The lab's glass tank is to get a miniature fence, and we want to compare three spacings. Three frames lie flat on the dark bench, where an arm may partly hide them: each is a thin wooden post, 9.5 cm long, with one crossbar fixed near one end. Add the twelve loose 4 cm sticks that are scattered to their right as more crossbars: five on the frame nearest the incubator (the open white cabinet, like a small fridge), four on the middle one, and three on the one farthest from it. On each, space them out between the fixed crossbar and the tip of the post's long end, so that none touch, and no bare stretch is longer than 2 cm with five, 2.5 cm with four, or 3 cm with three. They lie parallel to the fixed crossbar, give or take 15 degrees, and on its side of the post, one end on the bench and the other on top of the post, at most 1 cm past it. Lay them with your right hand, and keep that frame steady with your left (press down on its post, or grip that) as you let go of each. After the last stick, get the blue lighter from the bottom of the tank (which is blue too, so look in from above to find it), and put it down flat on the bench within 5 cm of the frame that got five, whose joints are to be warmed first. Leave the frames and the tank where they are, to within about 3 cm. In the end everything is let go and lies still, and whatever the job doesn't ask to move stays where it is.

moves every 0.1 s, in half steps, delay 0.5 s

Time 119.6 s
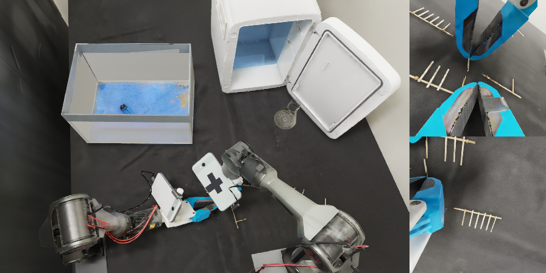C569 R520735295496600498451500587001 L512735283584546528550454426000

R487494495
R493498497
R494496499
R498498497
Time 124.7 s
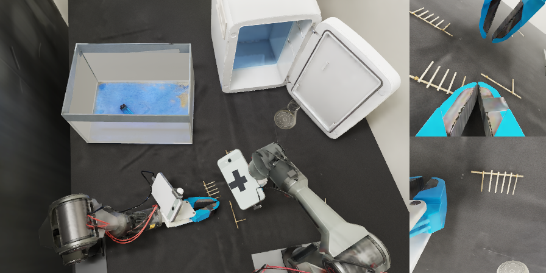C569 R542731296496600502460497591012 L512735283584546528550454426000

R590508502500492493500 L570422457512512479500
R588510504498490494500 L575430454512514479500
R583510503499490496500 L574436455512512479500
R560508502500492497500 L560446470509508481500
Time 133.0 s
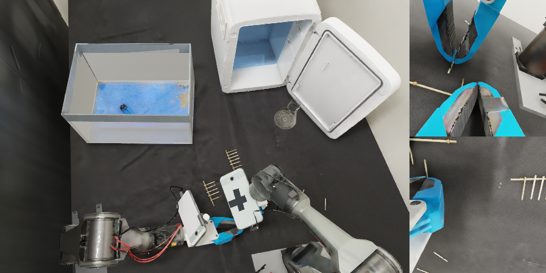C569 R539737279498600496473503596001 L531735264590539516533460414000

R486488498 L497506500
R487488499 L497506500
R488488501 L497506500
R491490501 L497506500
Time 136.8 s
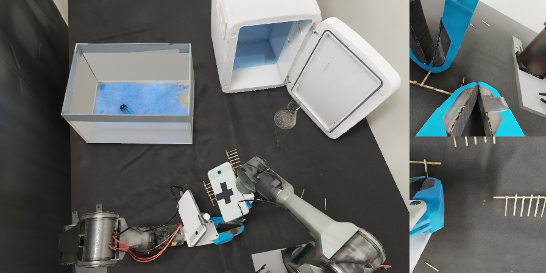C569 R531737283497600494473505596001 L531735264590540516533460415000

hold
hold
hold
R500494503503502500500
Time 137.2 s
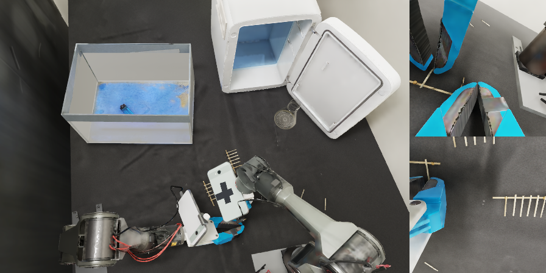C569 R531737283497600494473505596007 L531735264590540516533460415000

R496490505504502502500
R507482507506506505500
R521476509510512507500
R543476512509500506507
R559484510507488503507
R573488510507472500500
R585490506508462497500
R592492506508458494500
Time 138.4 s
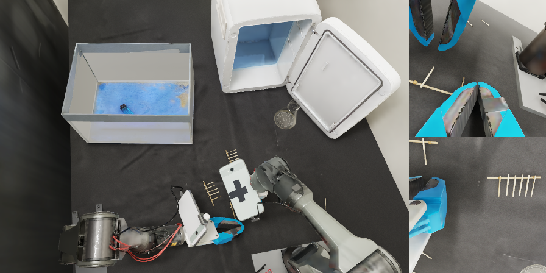C569 R540732288492600502465495594013 L531735264590540516533460415000

R598502507502456486500
R598506507500456486500
R598508507496456488500
R591510507495458489500
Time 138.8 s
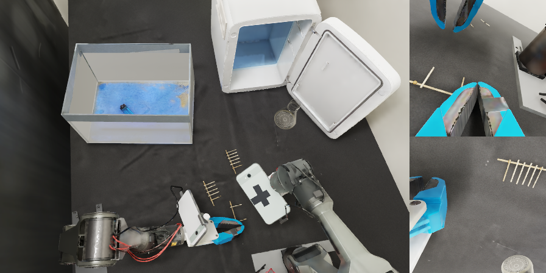C569 R556731292494600506442492581013 L531735264590540516533460415000

R581512504493462490500
R567510504494468492500
R555508505495474493500
R546506509498480497500
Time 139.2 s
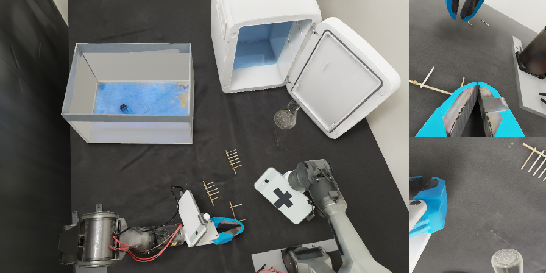C569 R568731294497600506427494568013 L531735264590540516533460415000

R540504511498484497500
R534504510499486498500
R531502510500488497500
R525502507500490497500
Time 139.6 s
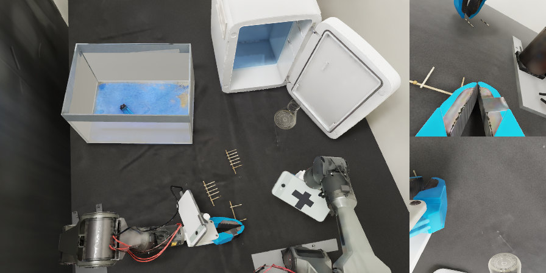C569 R578734294500600502416499554013 L531735264590540516533460415000

R517506507502494496500
R513510508
R512516506
R511514502
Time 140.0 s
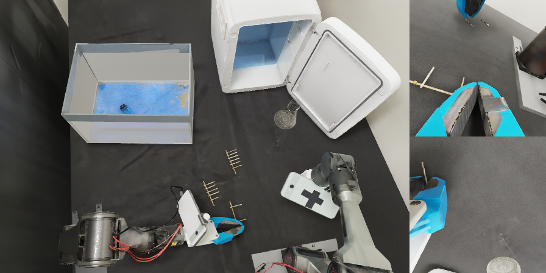C569 R583735295499600500411499546013 L531735264590540516533460415000

R510510497
R509506496
R509506496
R509506496
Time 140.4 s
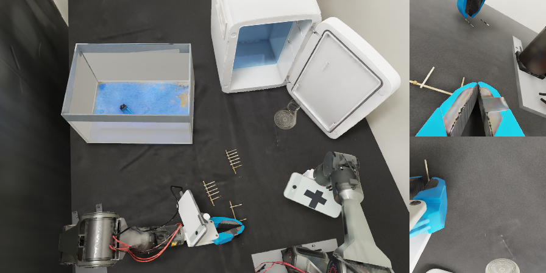C569 R584736296499600500411499545013 L531735264590540516533460415000

R509504496
R508504497
R506502498
hold
hold
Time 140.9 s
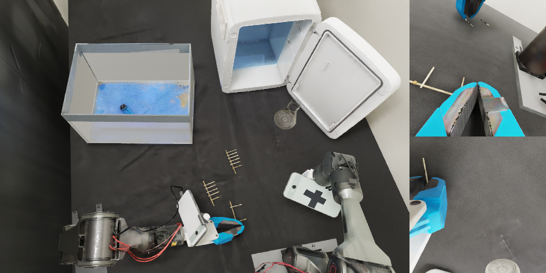C569 R584736296500600500411499545013 L531735264590540516533460415000

hold
hold
R498506501
R498512501
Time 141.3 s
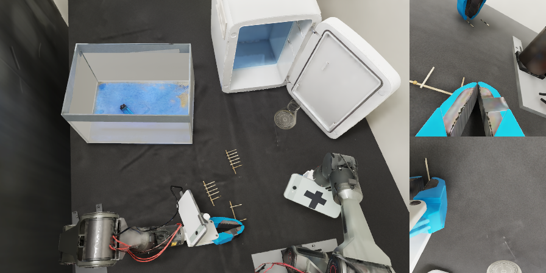C569 R585737296501600500411500545013 L531735264590540516533460415000

R498516501
R498518501
R498512501
R498508501
R498508501
R498508501
R498508501
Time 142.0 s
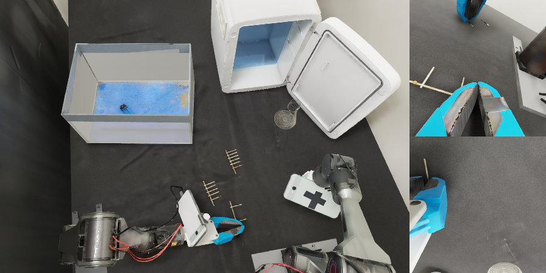C569 R585738296501600500411500545013 L531735264590540516533460415000

R498508501
R498508501
R498508501
R498508501
R498508501
R498508501
R498508501
R498508501
R498508501500500500487
R498508501500500500487
R497506500
R497506500
R497506500
R500504500
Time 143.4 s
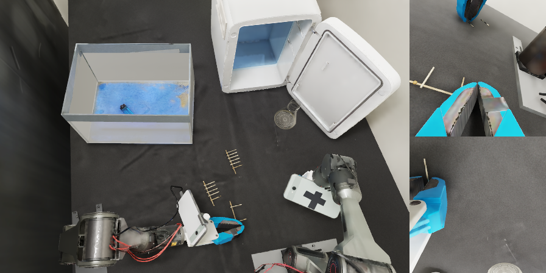C569 R585739296501600500411500545002 L531735264590540516533460415000

R500492500
R499480498
R478478493498510501500
R463474492498518501500
R442470484501528502500
R429468479501532502500
R422470477505536504500
R419476469503538505500
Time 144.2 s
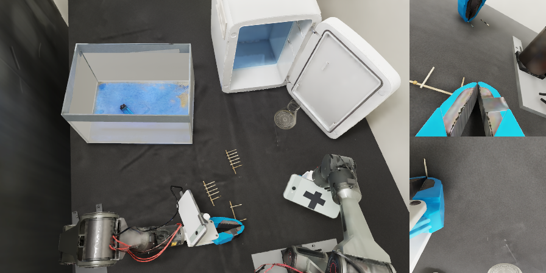C569 R585739296501600500411501545001 L531735264590540516533460415000

R420480466503540508500
R417482463500540507500
R417484463499540508500
R417486463497540510500
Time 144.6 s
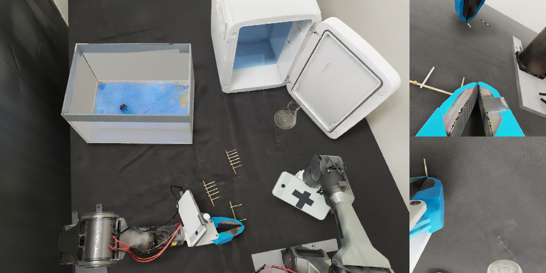C569 R576736294501600502418500557001 L531735264590540516533460415000

R419488462494538509500
R417488463493538510500
R417490466491538509500
R416492469490538507500
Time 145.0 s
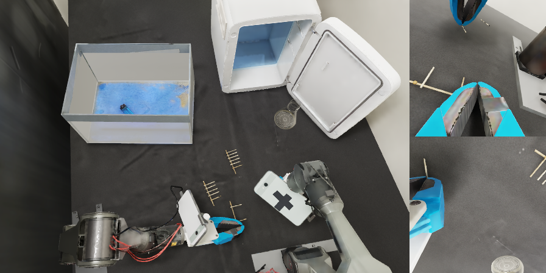C569 R563734291500600504431497572001 L531735264590540516533460415000

R419494469491538504500
R427494473491536504500
R440494481492528503500
R448494485495522503500
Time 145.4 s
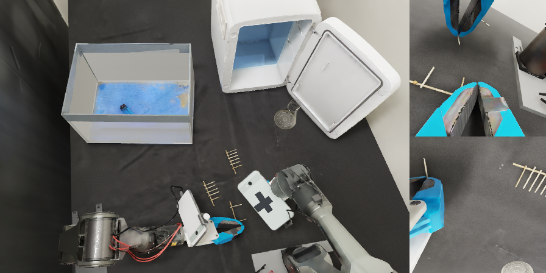C569 R549734285496600502449496586001 L531735264590540516533460415000

R454494486497520502500
R457494488498518504500
R461492491498516504500
R471492494500510503500
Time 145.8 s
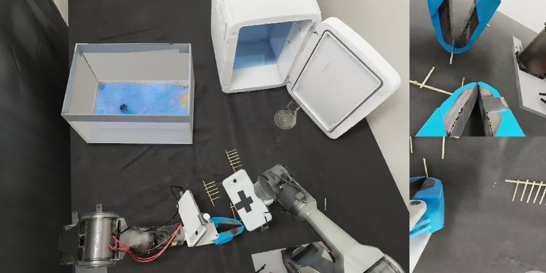C569 R540735281496600498463500593001 L531735264590540516533460415000

R479496495500506503500
R485502496
R489500498
R491502494
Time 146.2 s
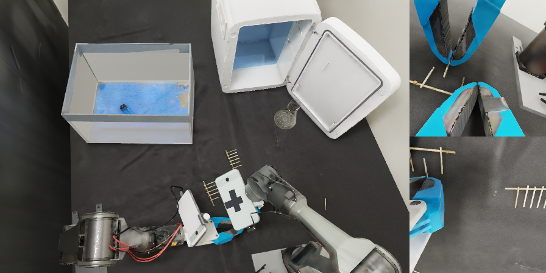C569 R535736280496600497472502596001 L531735264590540516533460415000

R494504492
R495504489
R495504489
R496500491
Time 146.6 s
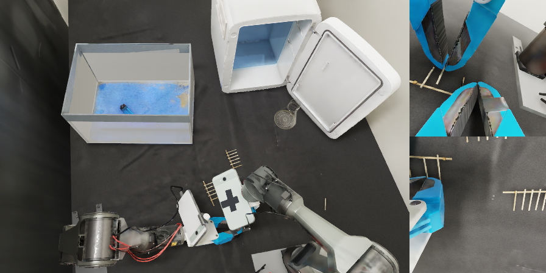C569 R533736280496600499473500596001 L531735264590540516533460415000

R496498491
R496496491
R496496491
R496496491
